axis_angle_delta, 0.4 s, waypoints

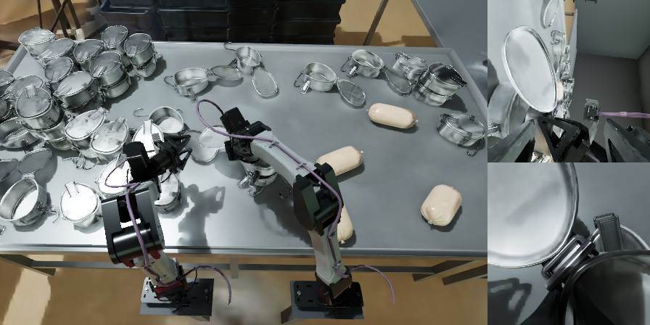R 433 52 162, 43 11 -89, 32 -95 3, 8. L 414 219 223, 76 -64 -15, 17 -3 99, 53. Camera -125 39 969, 54 0 -84, 2 -100 2

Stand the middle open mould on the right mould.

right position: 4.1 0.5 -0.6; rotation: 0.49 -0.82 0.30 8.7; gripper: 0.0
left position: 0.0 0.0 0.0; rotation: 0.96 0.05 -0.27 0.1; gripper: 5.5
